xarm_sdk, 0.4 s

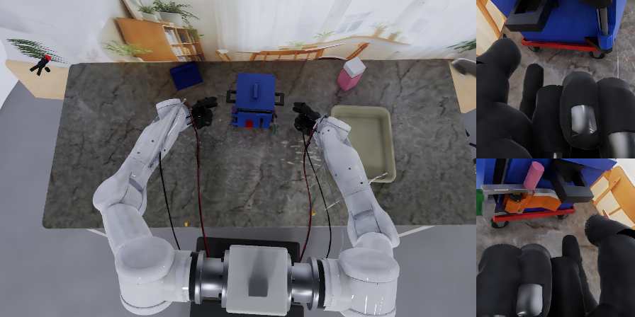R 613 -147 120, 87 49 0, 2 -3 100, 17, tips -6 -130 209, 1 -149 196, -25 -123 111, 3 -113 108, 6 -116 93. L 621 154 120, 85 -53 0, -2 -3 -100, 17, tips 20 141 194, 29 163 184, -4 137 98, 19 125 96, 23 129 78. Camera -14 32 1277, 34 2 -94, 4 -100 0
right.set_servo_cartesian([612.8, -146.5, 120.3, 90.1, -2.2, 119.1])
right.set_gripper_position(149)
right.move_thumb(-5.9, -130.5, 208.8)
right.move_index(0.6, -148.6, 196.0)
right.move_middle(-24.9, -123.0, 111.4)
right.move_ring(3.1, -113.2, 107.6)
right.move_little(5.7, -116.5, 92.9)
left.set_servo_cartesian([620.7, 154.0, 119.5, -90.2, -1.9, -121.8])
left.set_gripper_position(151)
left.move_thumb(20.4, 141.2, 194.4)
left.move_index(29.1, 162.7, 184.3)
left.move_middle(-4.0, 136.9, 98.0)
left.move_ring(19.2, 125.1, 96.4)
left.move_little(22.8, 128.9, 78.3)

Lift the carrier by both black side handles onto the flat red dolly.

right.set_servo_cartesian([604.1, -160.1, 119.8, 90.2, -2.2, 119.1])
right.set_gripper_position(174)
right.move_thumb(-5.5, -130.8, 208.6)
right.move_index(0.7, -148.1, 195.6)
left.set_servo_cartesian([612.4, 167.6, 118.9, -90.4, -1.9, -121.7])
left.set_gripper_position(183)
left.move_thumb(20.9, 141.6, 194.1)
left.move_index(29.3, 162.2, 183.9)
left.move_middle(-4.2, 137.0, 97.9)
left.move_little(22.9, 128.9, 78.4)
